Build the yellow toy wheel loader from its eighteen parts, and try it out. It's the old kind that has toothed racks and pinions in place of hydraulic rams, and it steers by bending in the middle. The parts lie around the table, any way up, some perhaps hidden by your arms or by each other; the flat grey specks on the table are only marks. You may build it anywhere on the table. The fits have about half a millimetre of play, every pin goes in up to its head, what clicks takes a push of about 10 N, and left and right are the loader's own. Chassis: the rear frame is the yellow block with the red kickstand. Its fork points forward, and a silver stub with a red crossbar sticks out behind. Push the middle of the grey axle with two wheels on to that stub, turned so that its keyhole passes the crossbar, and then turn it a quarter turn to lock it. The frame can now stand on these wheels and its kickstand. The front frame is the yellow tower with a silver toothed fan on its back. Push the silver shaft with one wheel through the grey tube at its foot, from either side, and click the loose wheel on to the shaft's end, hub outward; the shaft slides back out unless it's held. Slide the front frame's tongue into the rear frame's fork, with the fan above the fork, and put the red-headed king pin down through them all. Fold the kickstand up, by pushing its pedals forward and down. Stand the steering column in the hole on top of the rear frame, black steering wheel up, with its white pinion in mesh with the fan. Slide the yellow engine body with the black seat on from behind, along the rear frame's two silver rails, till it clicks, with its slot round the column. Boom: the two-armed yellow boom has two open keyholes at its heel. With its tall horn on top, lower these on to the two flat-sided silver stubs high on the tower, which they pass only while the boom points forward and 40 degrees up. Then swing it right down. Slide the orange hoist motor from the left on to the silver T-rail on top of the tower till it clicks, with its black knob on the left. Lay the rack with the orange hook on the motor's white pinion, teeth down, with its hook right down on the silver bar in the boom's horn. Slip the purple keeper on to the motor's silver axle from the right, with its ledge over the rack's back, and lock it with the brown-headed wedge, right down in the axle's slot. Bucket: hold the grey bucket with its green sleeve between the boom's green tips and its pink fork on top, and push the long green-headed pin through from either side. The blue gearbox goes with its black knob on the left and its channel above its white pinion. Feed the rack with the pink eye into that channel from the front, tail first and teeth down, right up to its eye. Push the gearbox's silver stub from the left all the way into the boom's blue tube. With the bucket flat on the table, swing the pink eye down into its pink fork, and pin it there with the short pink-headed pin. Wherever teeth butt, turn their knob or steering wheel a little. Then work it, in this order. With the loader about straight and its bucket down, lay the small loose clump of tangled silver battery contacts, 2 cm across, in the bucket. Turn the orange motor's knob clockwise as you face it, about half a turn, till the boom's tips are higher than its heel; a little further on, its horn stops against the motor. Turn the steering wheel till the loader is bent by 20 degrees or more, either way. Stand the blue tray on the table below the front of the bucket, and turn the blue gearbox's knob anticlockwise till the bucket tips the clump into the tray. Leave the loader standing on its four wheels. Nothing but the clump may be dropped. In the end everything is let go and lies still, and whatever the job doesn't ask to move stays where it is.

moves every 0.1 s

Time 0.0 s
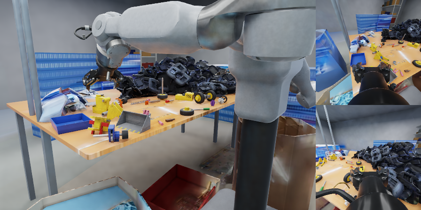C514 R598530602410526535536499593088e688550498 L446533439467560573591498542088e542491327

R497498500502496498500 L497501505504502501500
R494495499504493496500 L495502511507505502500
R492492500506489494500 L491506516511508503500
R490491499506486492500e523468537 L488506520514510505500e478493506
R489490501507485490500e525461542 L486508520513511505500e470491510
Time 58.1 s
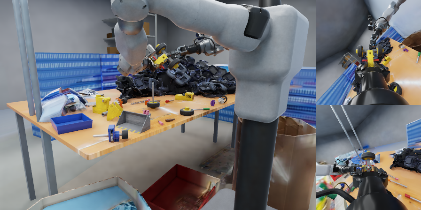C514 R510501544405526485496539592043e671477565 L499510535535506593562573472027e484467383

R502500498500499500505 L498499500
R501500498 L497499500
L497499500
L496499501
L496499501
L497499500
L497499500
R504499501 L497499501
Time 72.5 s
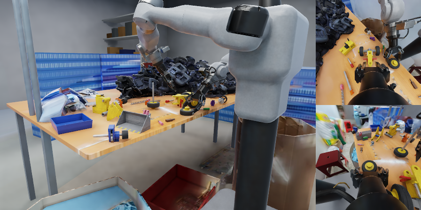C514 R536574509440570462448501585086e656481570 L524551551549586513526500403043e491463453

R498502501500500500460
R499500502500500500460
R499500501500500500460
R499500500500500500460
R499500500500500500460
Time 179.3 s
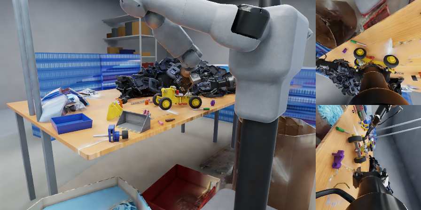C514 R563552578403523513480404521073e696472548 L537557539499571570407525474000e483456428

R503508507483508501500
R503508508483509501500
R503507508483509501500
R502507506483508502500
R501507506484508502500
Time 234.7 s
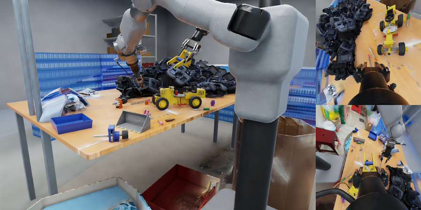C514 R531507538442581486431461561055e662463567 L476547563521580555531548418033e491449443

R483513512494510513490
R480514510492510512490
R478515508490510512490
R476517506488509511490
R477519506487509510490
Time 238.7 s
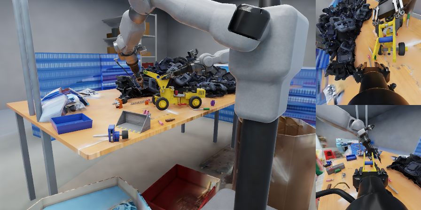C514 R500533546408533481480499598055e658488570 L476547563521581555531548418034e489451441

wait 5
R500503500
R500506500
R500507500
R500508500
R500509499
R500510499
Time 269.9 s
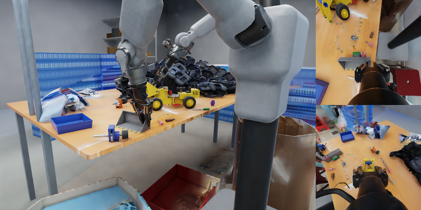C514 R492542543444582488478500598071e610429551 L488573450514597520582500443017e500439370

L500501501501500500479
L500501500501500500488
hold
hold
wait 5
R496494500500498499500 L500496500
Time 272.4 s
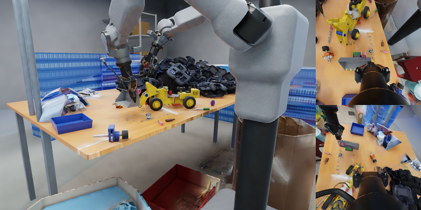C514 R476529549456589488436478573071e593431544 L473555483521597514557500418003e492434403

R489501509506493502500 L487495529500510500498
R487501510508492502500 L484493535501511501498
R488504511509491501500 L483494536501511501498
R487506513510490501500e492513504 L484494535500511500498
R490506512509493502500e496515509 L487495530500508500498
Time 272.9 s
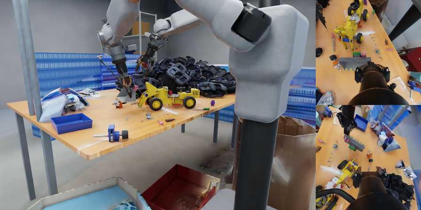C514 R470530554455589495425466557071e589435544 L466553498523597510540500408003e490438420

R489508508508493502500 L486496530501508501498e495515528
R488511510510490500500 L485497532501511501498e496518533
R490511508508492500500 L489497528501509500498
R492514511507493499500e491519506 L488500529501506500498
R491520513509490498500e488525507 L486502532500507500498
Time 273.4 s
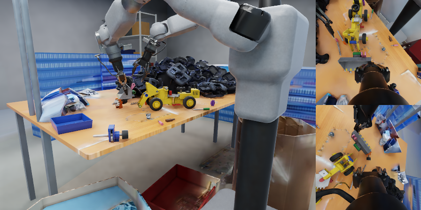C514 R466536559456590502417459538071e585441545 L460552511524597507525501403003e489446434

R492518507505493498500 L490502527500505500498
R493521508501497498500 L495512518
R494528512498498497500 L499522511
R498526512498499497500e492532509 L503520507
R498510508e500521510 L504520504
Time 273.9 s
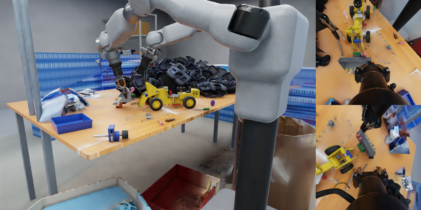C514 R464548562461592501413462531071e579453546 L458558518524597507523502403003e489453443

R497498501 L503522503
R499499501 L506521499
L507524495
L507524495498501499495
Re503509507 L508525494498501499494
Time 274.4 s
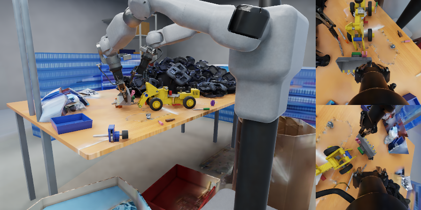C514 R463547562460592501413462532071e580454547 L458564521523597510523504403009e488456444

Re504511508 L507520494498501499492
L507519493497500499491
L506518494497500499490
L506519494497501500489
L506518494498501500488
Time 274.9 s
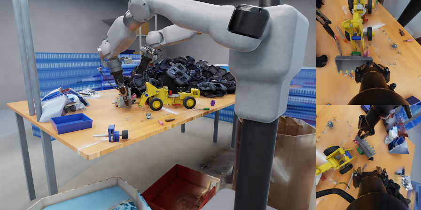C514 R463547562460592500413462532071e580457549 L458568521523597509523504403014e488457445

L507517494498500499487
Re502509505 L506516494497500499487
Re502508505 L505513494
L504509495e498507499
L503507495e498505498
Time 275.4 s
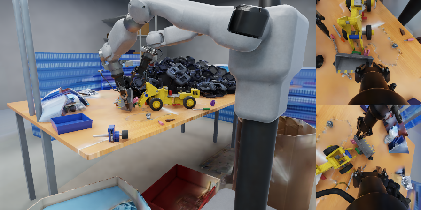C514 R463547563460592501413462532071e581459551 L459571520523597508522502403015e488459445

L504505498
L504505498
L504505498
L504505498
L504505498
L505505497496500495490
L505505496492500490490
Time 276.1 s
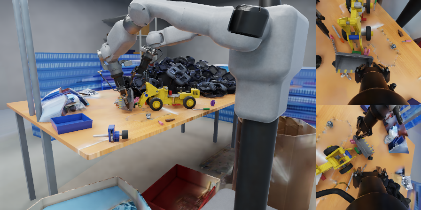C514 R463547563460592500413462532071e581459551 L460571518528596504522498403015e488462447

L502506498491499490490
L501507500491499490490
L501506501496499496490
L494507494496500502490
L497505493498500501488
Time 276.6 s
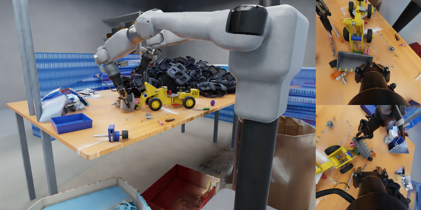C514 R463547563460592500413462532071e581459551 L461572519536593498523489403011e492472458

L500505494498500500489
L500505495498500500490
L500505495498500500490
L501505495
L502505495
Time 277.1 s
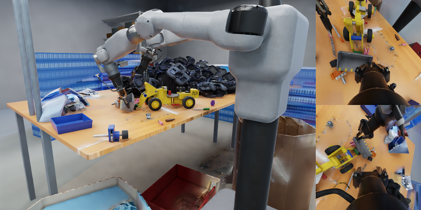C514 R463547563460592500413462532071e581459551 L461572519536593498523489403011e492471458

L502505495
L501505495
L502505495
L502505495
L499497494499501501490
L497489494
L495484493500501502490
L494483494501501503492
L495482491500501502494
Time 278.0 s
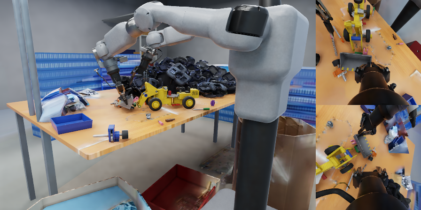C514 R463547563460592500413462532071e581459551 L458565517533594498522490403004e492465455

L496482492501500502500e496484485
L496481493e495485484
L500479497
L501487499
L501495500
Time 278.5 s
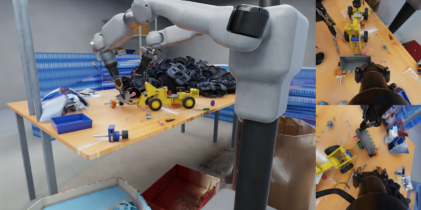C514 R463547563460592500413462532071e581459551 L456558514531595499523491403003e491459450

L502500501
L502500501
L501499502
L501499502
L501499502
L502500502
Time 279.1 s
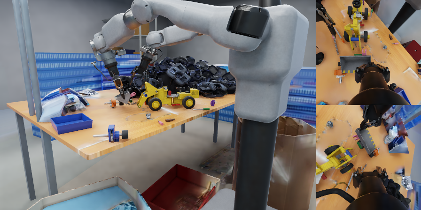C514 R463547563460592500413462532071e581459551 L456558514531595499523491403003e490458450

L502500502
L502500501
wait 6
L500495501502499502498
L500491501505497503498
L500480498508494503498
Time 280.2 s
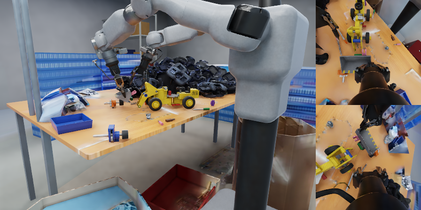C514 R463547563460592500413462532071e581459551 L457555516529596506526498403003e490453445

L501474497510491503498
L503479487509489497498
L504489476507488491498
L500503467506486489498
L500510464506486489498
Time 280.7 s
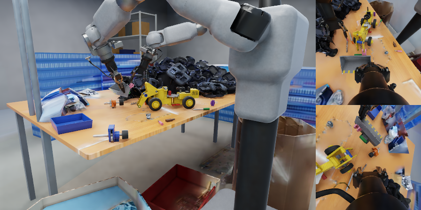C514 R463547563460592500413462532071e581459551 L457549507534590526547508412003e487445426

L501509475503492493498
L501511476503492493498
L501512474505490491498
L498513472503491493498
L500515474504491493498
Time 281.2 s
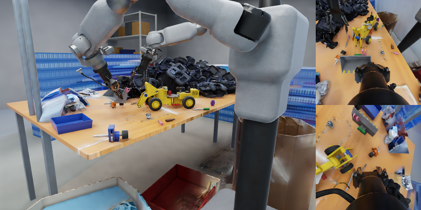C514 R463547563460592500413462532071e581459551 L457554495540583539561507421003e484449410

L502516474505490491498
L500515474503491492498
L501518481503493493498e497518476
L501517487504493494498e497519479
L500519485503492494498
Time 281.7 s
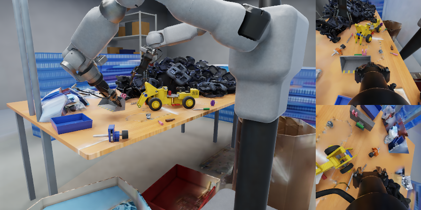C514 R463547563460592500413462532071e581459551 L456562485543575550573504432003e483456398

L501514489503494495498
L501509494502497497498
L501509497
L500508500
L499509499
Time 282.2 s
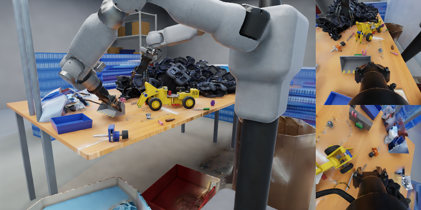C514 R463547563460592500413462532071e581459551 L457566483544572554576503435003e482460395

L499508500
L499508500e498509498
L500509500500499499498e498510497
L499507499
L499505498
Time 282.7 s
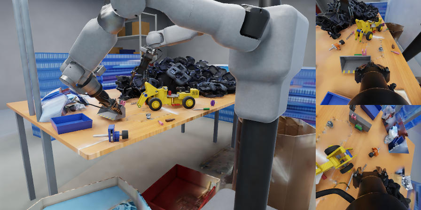C514 R463547563460592500413462532071e581459551 L457570483544572554576502435003e481463396

L499501499
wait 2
L498503499
L497504498501500499498
L497506498
L497507498501500499498
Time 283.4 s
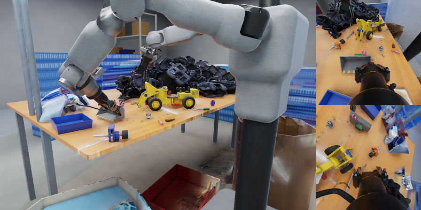C514 R463547563460592500413462532071e581459551 L456571483545570555576502435003e481465396

L499506500
L499507499
L500506500e499508498
L499506500e499509497
L500500500
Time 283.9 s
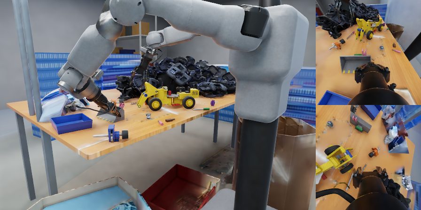C514 R463547563460592500413462532071e581459551 L456572484545570556576503435003e480467396

L500500500
hold
hold
L500501500501500500517
L500501500501500500517
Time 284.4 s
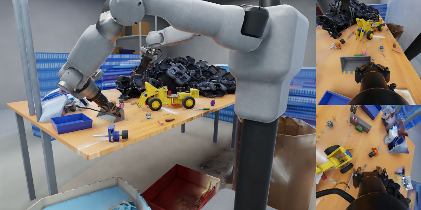C514 R463547563460592500413462532071e581459551 L456572484545569556576503435010e480467396

L500501499500500500514
hold
hold
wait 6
L498497497
L496495495
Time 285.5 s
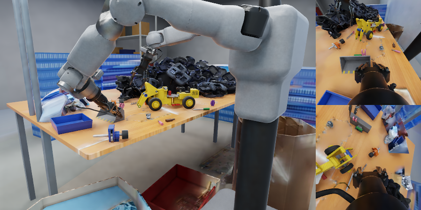C514 R463547563460592500413462532071e581459551 L456572483546570556576502435018e480467395

L490487490
L487482486
L482476492503501507500
L482474501504503512500
L486472515505505514511
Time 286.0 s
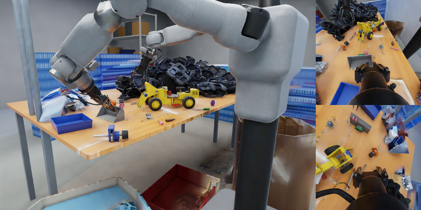C514 R463547563460592500413462532071e581459551 L448563480539573557573513433020e482463390

L487474525505505514511e503492495
L488477530505505513508e501495500
L488478535506505513500
L494487523503504508500
L496489524503504508500
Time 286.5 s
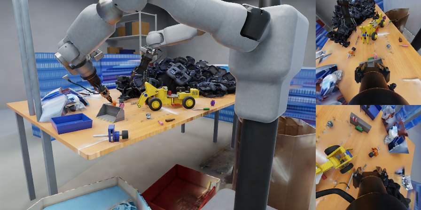C514 R463547563460592500413462532071e581459551 L442554492528576559564531430029e483460392

L490490529503504511500
L495491524503503507500
L495492525503504507500e497504507
L489494529503504511500e497505510
L493493526504503508500
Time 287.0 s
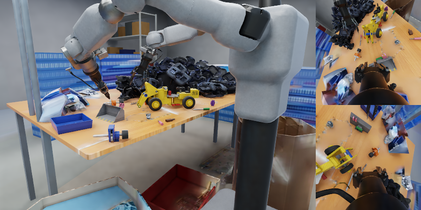C514 R463547563460592500413462532071e581459551 L437551504519577561553545428029e482460397

L494497526503503507500
L489501530503504510500
L494499527503504508500
L493501526503503509500
L489504530503504511500e497508515
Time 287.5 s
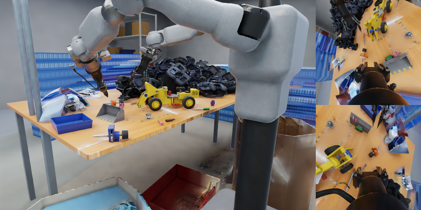C514 R463547563460592500413462532071e581459551 L432551517509576565541556428029e481460404

L495504527502504508500e497509514
L493505528504503509500
L489509531504504512500
L495509527503504509500
L496510523502503507500
